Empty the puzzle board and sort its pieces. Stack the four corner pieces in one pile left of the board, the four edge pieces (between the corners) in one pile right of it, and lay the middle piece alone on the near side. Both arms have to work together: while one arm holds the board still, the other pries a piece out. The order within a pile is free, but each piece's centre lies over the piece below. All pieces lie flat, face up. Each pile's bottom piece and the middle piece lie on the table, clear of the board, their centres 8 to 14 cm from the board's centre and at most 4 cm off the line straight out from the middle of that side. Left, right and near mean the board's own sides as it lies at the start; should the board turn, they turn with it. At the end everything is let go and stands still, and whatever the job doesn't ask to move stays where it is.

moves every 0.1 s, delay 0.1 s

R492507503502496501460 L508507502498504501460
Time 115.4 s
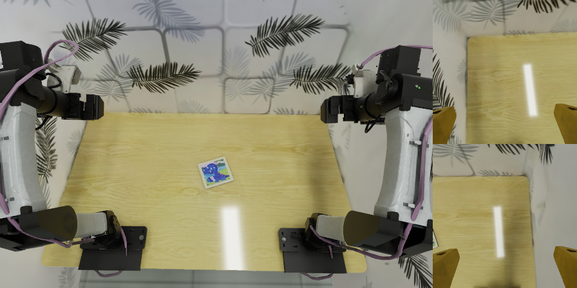C562 R585639345500588547600500500094 L408638348501587548600500498094

R485515506503493502460 L516514504497507501460
R475523508506489503460 L526523505495512502468
R468522511509485504460 L530527506494514503488
R465520514512484505460 L531527506494514503493
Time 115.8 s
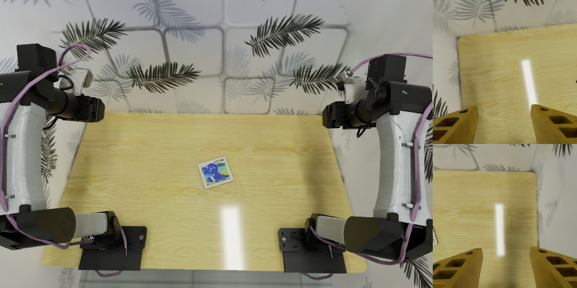C562 R581647345496589545600502506037 L415643349505589544599500489047

R463518515514483505473 L531527506495514504500
R462519515514483505490 L530529506495514504500
R461518513514483505500 L531530505494515505500
R472508513513487504500 L520521505496510504500
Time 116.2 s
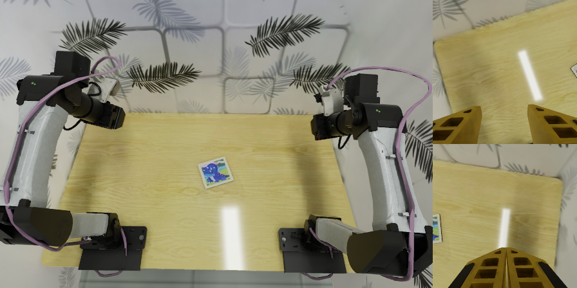C562 R570658347485586549597505522000 L426652349510592537596501472043

R472507511513488505500 L521521504496510504500
R470510509513487505500 L523523502496511504500
R463517505512484506500 L529528500495514505500
R470511505510487505500 L523524500495511504500
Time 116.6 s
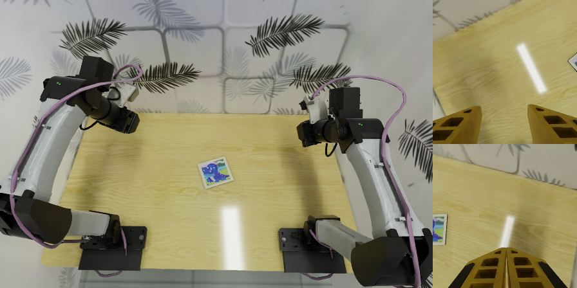C562 R562665347476582552594507533000 L435659350511594532592503460043

R470509505511487505500 L523524499496511504500
R467509504513486506500 L525524498496512504500
R462515500513484506500 L530529496495514505500
R469509501511487506500 L524524497495511504500
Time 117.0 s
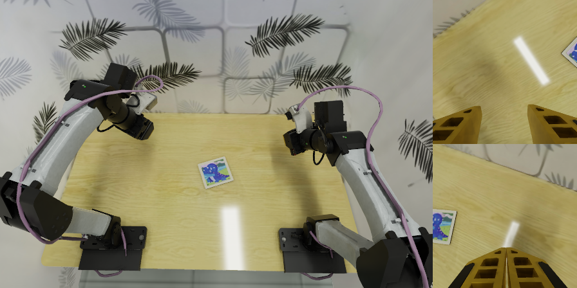C562 R553673346466578553589508545000 L444666349512596526586503448043

R470507502512487506500 L523525496495511504500
R468507500513486507500 L524525495495511504500
R463513495512484507500 L529529492494514505500
R469508497510487506500 L523525493495512505500
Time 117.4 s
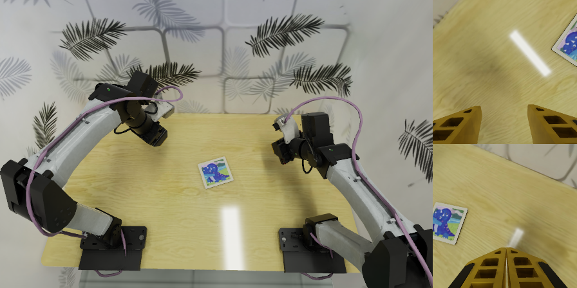C562 R545681344456573552582509556000 L453673347512597520578503438043

R470505497511487507500 L522526492495511505500
R469506496512486507500 L523526490495512505500
R465514490512484508500 L528530488494514505500
R471508493510487507500 L522526489495512505500
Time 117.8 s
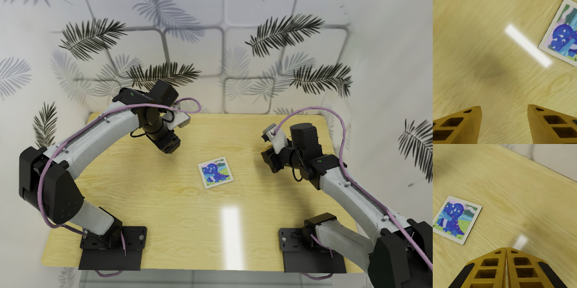C562 R537688340447569550574509567000 L462680345511598514569503428043

R471506493511487507500 L521526488495512505500
R469505493512486508500 L521527487495512505500
R466511486512484508500 L525531484494514506500
R473507489510487507500 L519527486495512506500
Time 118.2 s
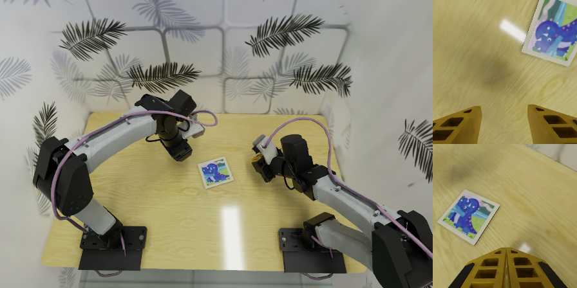C562 R529695335438564546564508576000 L470688341509599509559502419043

R474503491511487508500 L517526485495512506500
R475499492512488509500 L515523486496511505500
R475502489510487508500 L515524486495511506500
R477501489509488508500 L514523486495510506500
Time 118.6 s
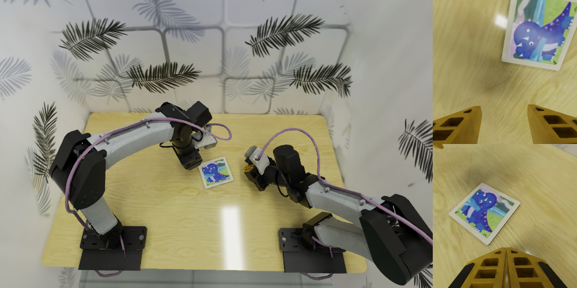C562 R523701330431559541555506583000 L478695337506600505548501412043

R480496493510490508500 L511519488496509505500
R482494494509491507500 L508514491497507504500
R485493495508492506500 L506510493498506503500
R487493496507493506500 L504509494498505503500
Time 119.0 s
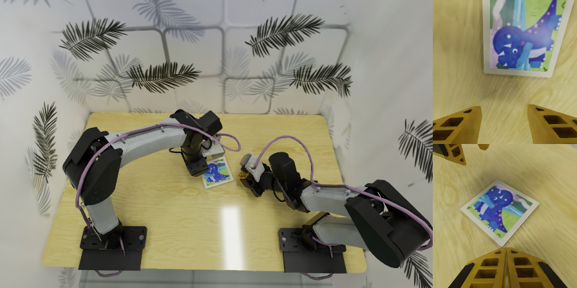C562 R518704327425555537547505588000 L483701334504600501540500408043

R489495495506494505500 L504509494497505503500
R490497494505494504500 L503508494497505504500
R490497494505494504500 L503509494497505504500
R490497494505494504500 L504507494498505503500
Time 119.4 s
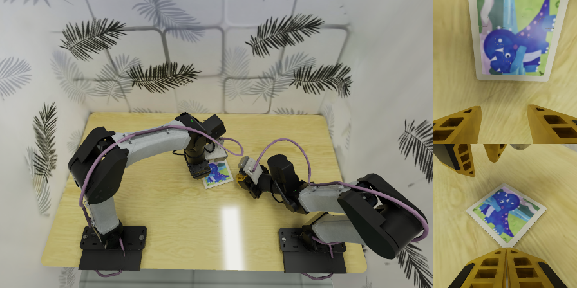C562 R517705326423553536545503589000 L484703333502600500537499407043

R492496495504495504500 L502504496498503503500
R493494497504496504500 L501502497498502502500
R495493499504496503500 L499502498498502502500
R495494498503497503500 L498502498498501502500
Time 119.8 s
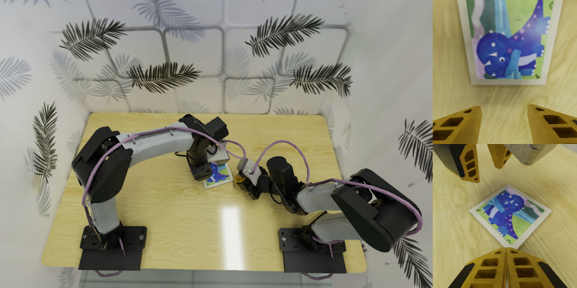C562 R516705325422551536543502590000 L485704332502600500535499406043

R496496498502497502500 L498501498499501502500
R496496498502497502500 L498501498499501503500
R497498498501497501500 L498501498499501502500
R498499498 L498501497
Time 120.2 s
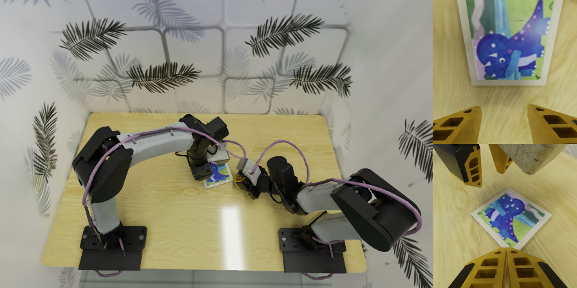C562 R515704325420549535541501591000 L485704332502600500535499406043

R499499498 L497501497
L497500498
L498500498
hold
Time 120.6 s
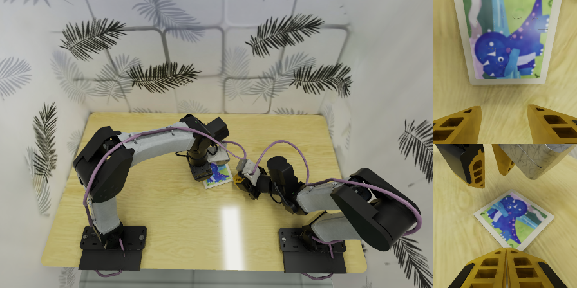C562 R515704324419549534540501592000 L485704332501600499534499406043

hold
hold
hold
R499503504 L504505502499501500540
R498506507500502500500 L508510504499502500540
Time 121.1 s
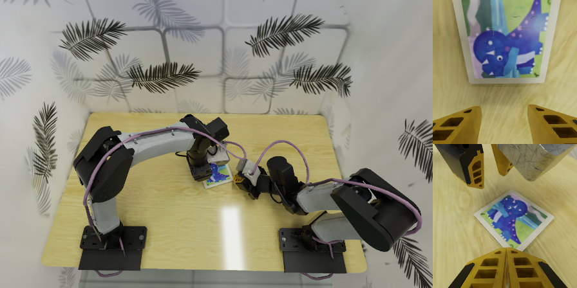C562 R515704324419548534539501592000 L485704331500600498534498406061

R496509510 L511514505499502499532
R495506513501503501500 L513514506499503498511
R495500514503503502500 L512509506500502497506
R495498514504503503500 L511507506501501497500
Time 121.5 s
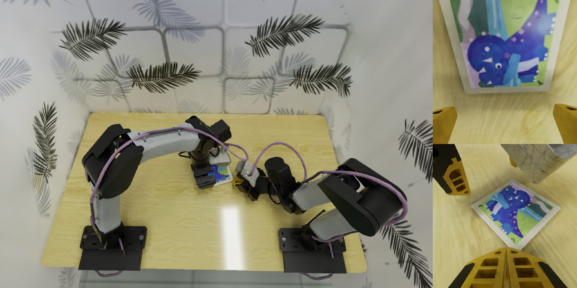C562 R515709324421552532539503592000 L486709332498600496532497405092

R496499513504503503500 L509507504501501497500
R497503511503503502500 L508509503501500497500
R498502510503503502500 L506509503
R498502510503503502500 L505510502
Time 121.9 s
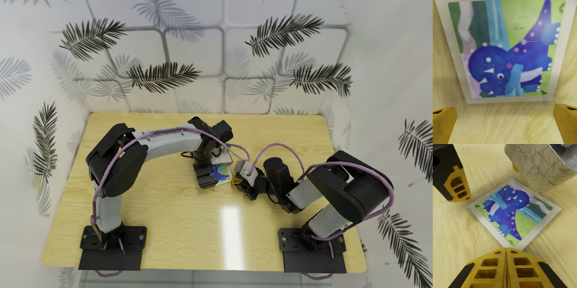C562 R514711326420550533539502592000 L488711333499600497531498405093

R499503509503503502500 L503512501
R499504508502503501500 L502513499
R500501507502503501500 L501511499
R500498507502503501500 L501508499
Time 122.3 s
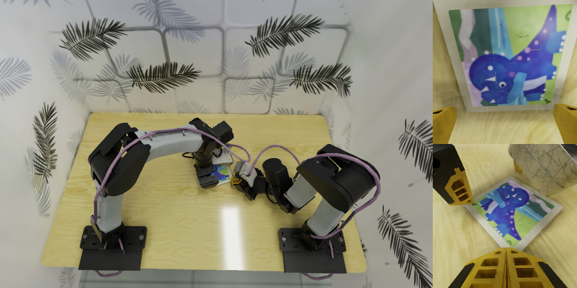C562 R513712326420550533539502592000 L488712334500600498531498405093

R500498506502502501500 L501505499
R501500505 L500505498
R501500505 L500505498
R501501505 L500504498
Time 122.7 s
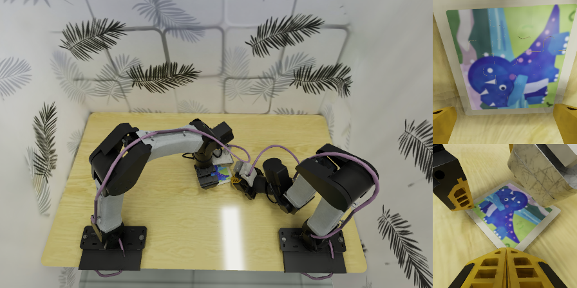C562 R513712327420549534540501592000 L488713334500600498531498405093

R501501504 L501502499
R501500503
hold
hold
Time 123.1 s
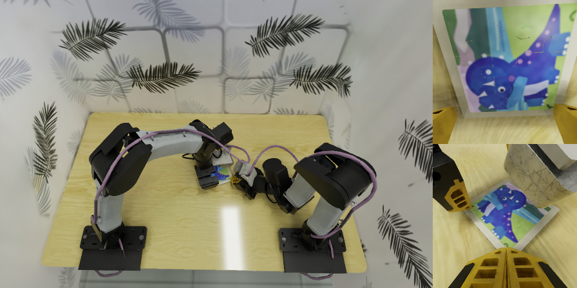C562 R513712327420549535540500592000 L489714333501600498531498405093

hold
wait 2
R501504501500501500500 L500502500
R501508502 L500503500
R503511500498502499500 L501504499
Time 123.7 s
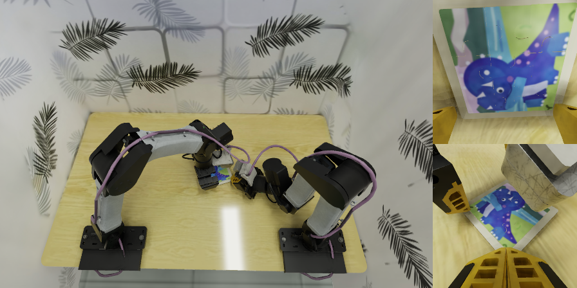C562 R513713328420549535541500591000 L489715333500600497531497405093

R504510498497502498500 L501504499
R506512495495502496500 L501503500
R508515494494502495500 L501503500
R509518492493502494500 L501503500
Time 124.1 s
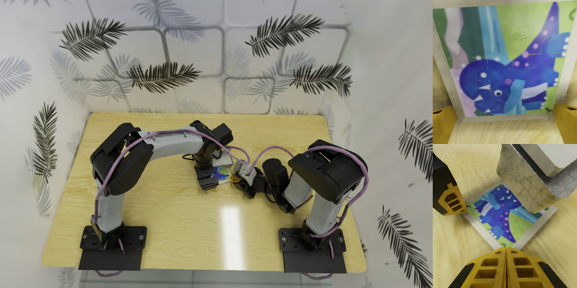C562 R513713328420548536542501591000 L489715333500600497531497405093

R510520491492502493500 L501503500
R510521491492502493500 L501503500
R510521491492502493500 L501503500
R510521491492502493500 L501502499
R510520491492502493500 L501502499
R510520491492502493500 L500502499
R510520491492502493500 L500502499
R510520491492502493500 L500502499
R510520491492502493500 L500502499
R510520491493502493500 L500502499
R510520491493502493500 L500502498499500500495
R510520491493502493500 L500502499499500500495
R511520491492502493500 L500502499499500500495
R511520491492502493500 L500502498
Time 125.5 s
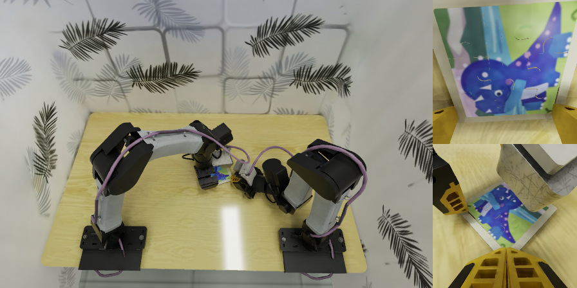C562 R513713328420547536542501591000 L488715333500600497531497405089

R511520491492502493500 L501502497
R510520490492501493500 L501502498
R510520490492501493500 L501502498
R510520490493501493500 L501502498
R510520490493501493500 L501502498
R510520490492501493500 L501502498
R511520490492501492500 L501502498
R511520490492501492500 L501502497
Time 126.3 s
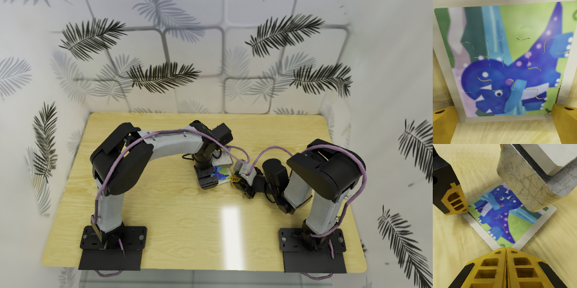C562 R513713328420547537542501591000 L488715333500600497531497405089

R510519491493501493500 L501502498
R510519491493501493500 L501502498
R510519491493501493500 L500501498497500499500
R510519491493501493500 L500500498495500498500
R510519491493501493500 L501500499493500498500
R510519490493501493500 L502499499491500497500
R510519491493501493500 L502498498490501496500
R510519490493501493500 L502497498490501495500
R511520490492501492500 L502498498492501495500
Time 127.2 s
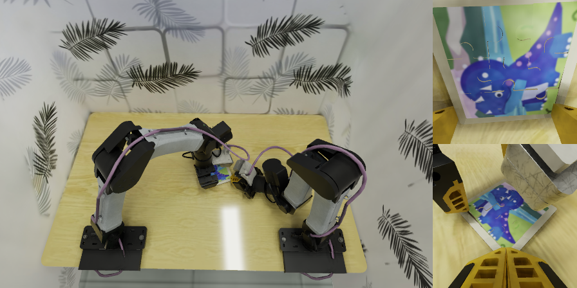C562 R513713328420547537542501591000 L488715333501600493532493405089

R511520490492501492500 L502499498493502496500
R510519490493501493500 L502500498495503497500
R510519491493501493500 L501500498495504498500
R510519491493501493500 L501500498496504498500
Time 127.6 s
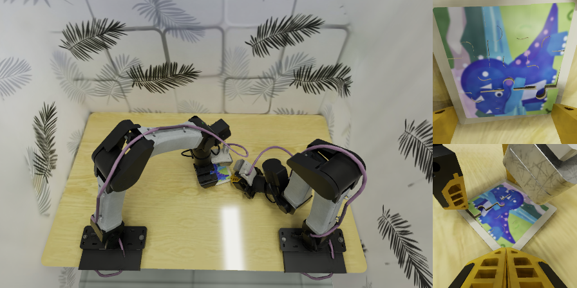C562 R513713328420547537542501591000 L488715333503599490531489405089

R510519490493501493500 L501500498496505498500
R510519490493501493500 L501500498496504498500
R510519490493501493500 L501500498496503498500
R511520490492501492500 L502500498496503498500
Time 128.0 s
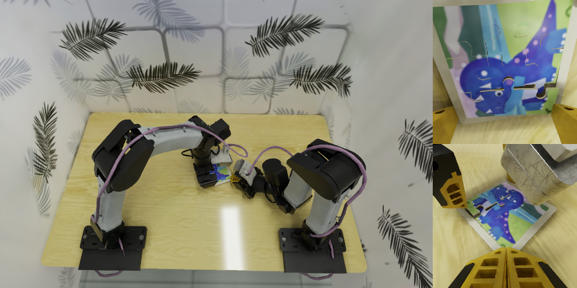C562 R513713328420547537542501591000 L488715333502599489529489405089

R511520490492501492500 L502500498496502498500
R510519490493501493500 L502500498496502498500
R510519491493501493500 L502500498496502498500
R510519491493501493500 L502500498496502498500
R510519490493501493500 L502500498496502497500
R510519490493501493500 L500501499499503498500
R510519490493501493500 L499502499501503500500
R511520490492501492500 L499502499501503500505
R511520490492501492500 L498502499501502500505
R510519490493501493500 L497502500
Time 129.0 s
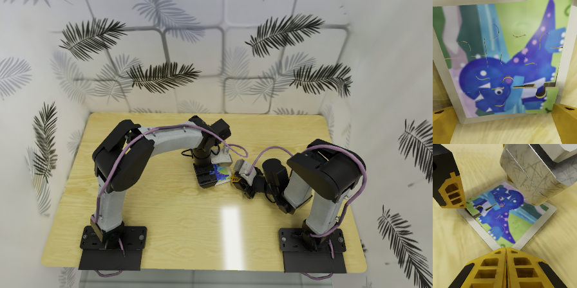C562 R513713328420547537542501591000 L488715333502599489528489405092

R510519491493501493500 L496502501
R510519491493501493500 L496502501
R510519490493501493500 L496502501
R510519490493501493500 L496496501
R510519490493501493500 L496490501
R511520490492501492500 L496482501
R511520490492501492500 L497475502
R510519490493501493500 L498475502
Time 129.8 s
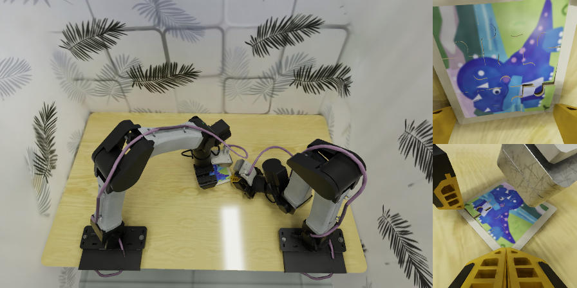C562 R513713328420547537542501591000 L488715333502599489528489405093

R510519491493501493500 L498476503
R510519491493501493500 L500477504
R510519490493501493500 L500479504502501498500
R510519490493501493500 L500479505502501498500
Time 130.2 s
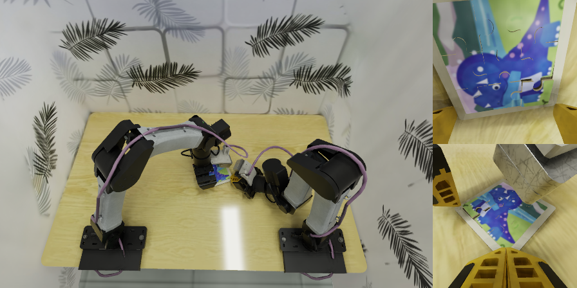C562 R513713329420547537542501591000 L487714332500599488528488405093

R510519490493501493500 L501479505503501498500
R511520490492501493500 L501480505503501497500
R511520490492501492500 L501485504503501498500
R511520490492501492500 L500492503
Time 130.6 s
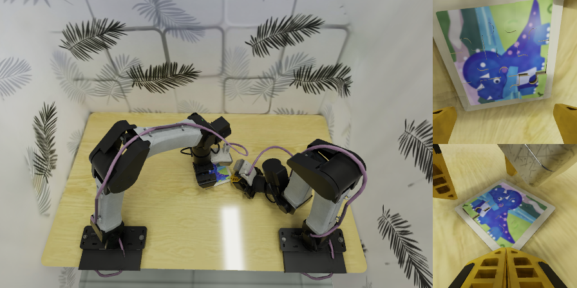C562 R513713329420547537542501591000 L488710333502599489527489404093

R510519490493501493500
R510519491493501493500 L499503500
R510519491493501493500 L499503500
R510519490493501493500 L499503501
R510519490493501493500 L499503501
R511519490493501493500 L499502501
R511520490492501493500 L499502500
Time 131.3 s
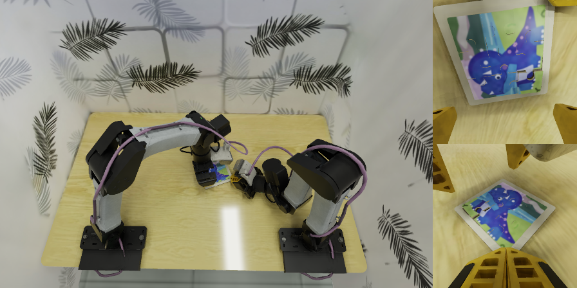C562 R513713329420547537542501591000 L488708333502599490526490404093

R511520490492501493500 L500502500
R511520490492501493500 L500502500
R510520490493501493500 L500502500
R510519490493501493500 L500502500
R511520490492501493500 L500502500
R511520490492501492500 L500502500
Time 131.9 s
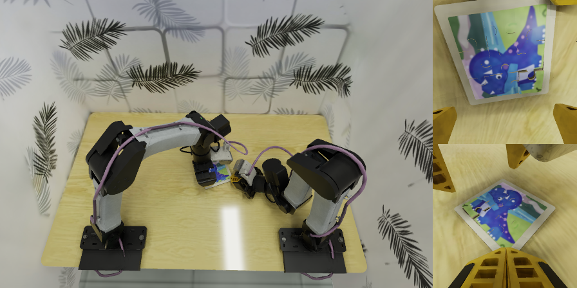C562 R513713329420547537542501591000 L488708333502600491526490404093

R511520490492501492500 L500502500
R510519490493501493500 L500502500
R510519490493501493500 L500502500
R510519490493501493500 L501496498
R511519490493501493500 L501490496
R511519490493501493500 L503487492501500497460
R511520490492501493500 L504485490503499493460
R511520490492501492500 L506486486507498487462
R511520490492501492500 L509486484510498481483
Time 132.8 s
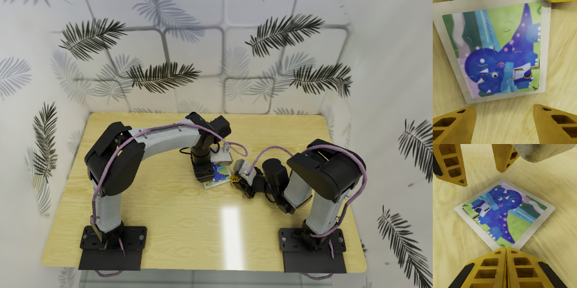C562 R513713329420547537542501591000 L487708331503600491525491404050

R510519490493501493500 L514490487513497476491
R510519490493501493500 L519494491514497473500
R510519490493501493500 L521500497513497475500
R511519490493501493500 L521502502511497478500
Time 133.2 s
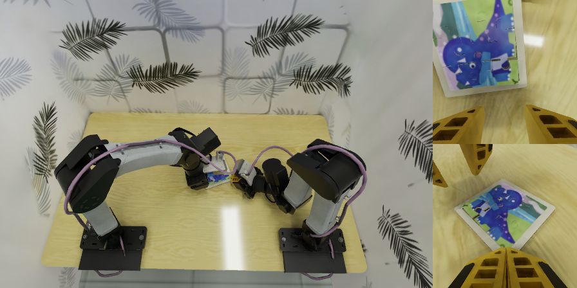C562 R513713329420547537542501591000 L485709323519598501526496403038

R511519490493501493500 L522499506509498481500
R511520490492501493500 L520497507506498485500
R511520490492501493500 L518495507505499488500
R511520490492501493500 L515495505503499491500
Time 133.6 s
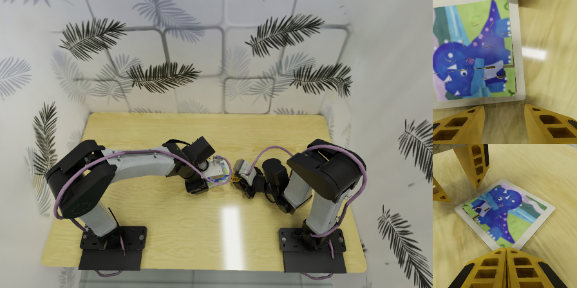C562 R513713329420547537542501591000 L488712324528596507527499404038

R511520490493501493500 L511498503502500493500
R511520490493501493500 L508501500501500495500
R511520490492501492500 L506504499500500495500
R511520490492501492500 L505505498500500496500
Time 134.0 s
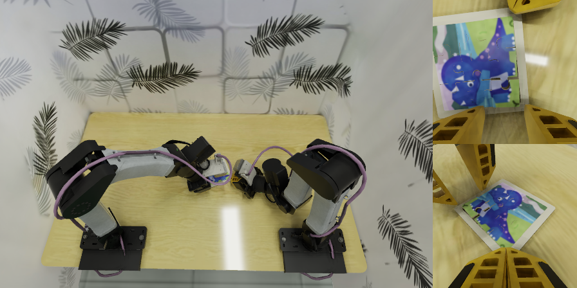C562 R513713329420547537542501591000 L490712325532594509527500404038

R511519490492501493500 L505504498500500497500
R510519490493501493500 L505502499500500497500
R510519490493501493500 L505500499500500497500
R510519490493501493500 L505499499499500497500
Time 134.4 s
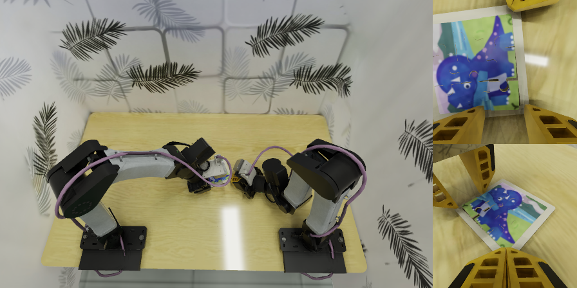C562 R513713329420547537542501591000 L490713325533594509527500404038

R511519490493501493500 L504500499
R511520490492501493500 L504500499
R511520490492501492500 L504500499
R511520490492501492500 L502500499
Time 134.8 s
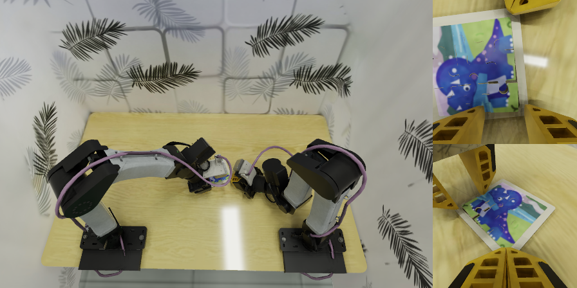C562 R513713329420547537542501591000 L491713325534594509527499404038

R510519490493501493500
R510519490493501493500
R510519490493501493500
R511519490493501493500
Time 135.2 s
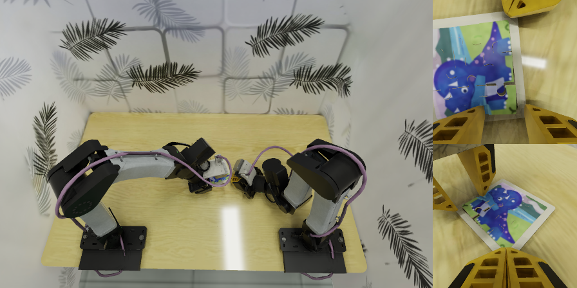C562 R513713329420547537542501591000 L491714325535593508527499404038

R511519490493501493500
R511520490492501493500 L499502500
R511520490492501492500 L498505500
R511520490492501492500 L497508500500500501500
R510519490493501493500 L498507501
R510519490493501493500 L499504501
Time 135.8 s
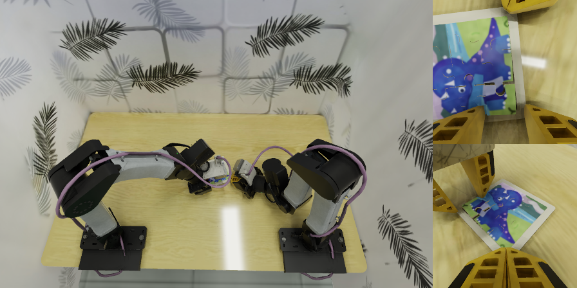C562 R513713329420547537542501591000 L491715325535593508527499404038

R510519490493501493500 L498504500
R511519490493501493500 L498504500
R511519490493501493500 L498504499
R511520490492501493500 L498504499500500502484
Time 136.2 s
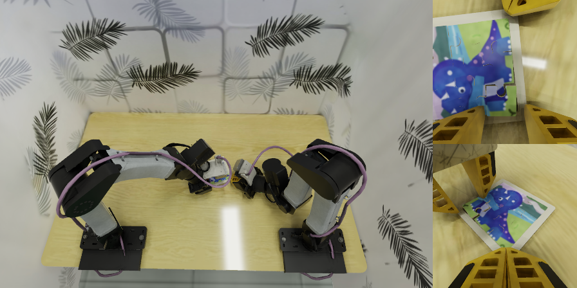C562 R513713329420547537542501591000 L491715325535593509527499404038

R511520490492501492500 L498504499500500502484
R511520490492501492500 L497504499499500502491
R511519490493501493500 L495504499
R510519490493501493500 L496504499
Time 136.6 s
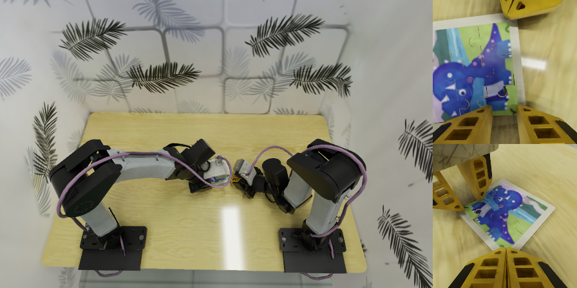C562 R513713329420547537542501591000 L492715325536593509526499404023

R510519490493501493500 L496504499
R511519490493501493500 L496504499
R511519490493501493500 L496504499
R511520490492501493500 L496504499
R511520490492501492500 L496503499
R511520489492501492500 L496503499
R510519490493501493500 L496503499
R511519490493501493500 L496503499
R510519490493501493500 L496503499
R511519490493501493500 L496503499
R511519490493501493500 L496504499500500502515
R511520490493501493500 L496503499500500502515
R511520489492501492500 L495504500500500503509
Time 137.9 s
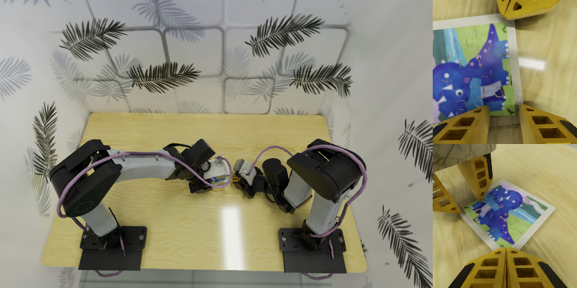C562 R513713329420547537542501591000 L492715324537593507526498403032

R510520489492501493500 L494504502500499503500
R510520489492501493500 L494504502501499503500
R510519489493501493500 L494504501500499503500
R510519489492501493500 L494498502501499503500
R510518490493501493500 L494492501501499503500
R510519490493501493500 L495477502500499503500
R510519489493501493500 L496462503501499503500
R510518489493501493500 L499461504
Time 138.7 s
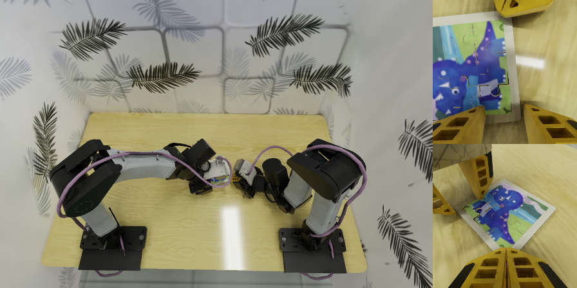C562 R513713329420547537542500591000 L490714323533594505526496404036

R510518490493501493500 L504464507504499498500
R510519490493501493500 L504481506504499497500
R510519490493501493500 L503495505503499497500
R510519490493501493500 L504500505503499497500
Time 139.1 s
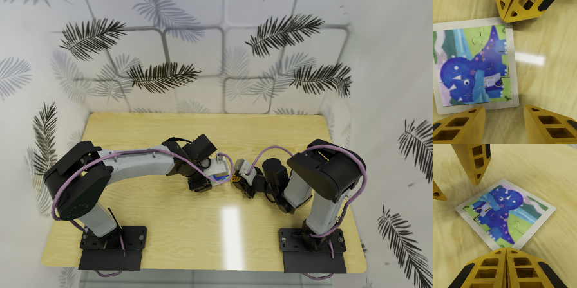C562 R513713329420547537542500591000 L491709324532594506526497404036

R510518490493501493500 L504500505503499497500
R510518490493501493500 L505501505503499497500
R510519490493501493500 L505501506503499496500
R510519490493501493500 L505502506503499496500
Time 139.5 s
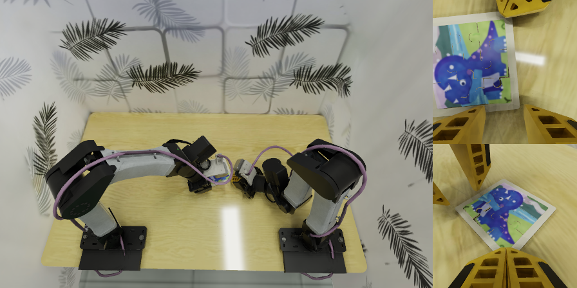C562 R513713329420547537542500591000 L491711324533594506526497404036

R510518490493501493500 L505500506503499497500
R510518490493501493500 L506500506503499497500
R510519489493501493500 L506499506503499497500
R510519489493501493500 L505499506503499497500
